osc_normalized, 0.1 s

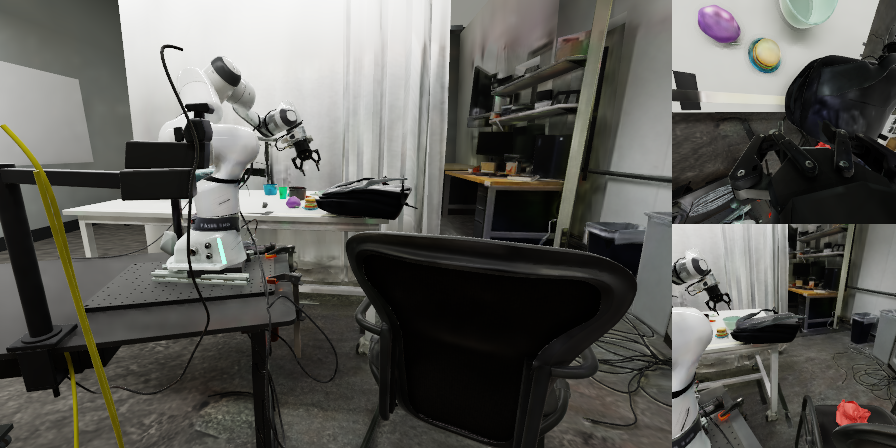R 348 617 217, 33 -7 -94, 92 -20 33, 70. Camera 159 -926 330, 19 95 -24, 98 -20 0

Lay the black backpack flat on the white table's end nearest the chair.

[0.003, 0.000, 0.000, 0.000, 0.000, 0.000, -0.56]
